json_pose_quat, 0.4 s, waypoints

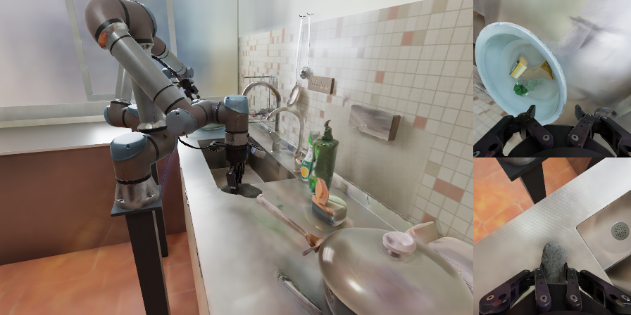R 344 -386 259, 0 0 -100, 56 83 0, 42. L 370 835 370, 50 -12 -86, -38 86 -34, 88. Camera 130 -1134 701, 25 89 -38, 96 -28 0
{"right": {"position": [0.344, -0.386, 0.259], "rotation": [0.002, 0.293, 0.956, 0.001], "gripper": 0.042}, "left": {"position": [0.370, 0.835, 0.370], "rotation": [0.236, -0.236, 0.935, -0.122], "gripper": 0.088}}

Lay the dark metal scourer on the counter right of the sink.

{"right": {"position": [0.344, -0.386, 0.228], "gripper": 0.005}, "left": {"position": [0.370, 0.835, 0.371], "rotation": [0.235, -0.233, 0.936, -0.121]}}
